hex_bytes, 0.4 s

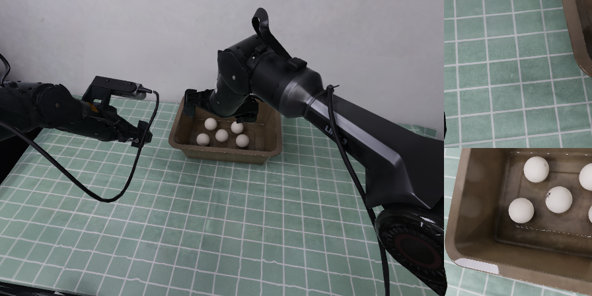R -12 359 380, -22 87 44, 98 21 6, 99. L -217 390 354, 14 84 52, 96 0 -26, 100. Camera 558, 0 78 62, 100 0 0

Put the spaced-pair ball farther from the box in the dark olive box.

7FC802800800800800023800800800800800800007
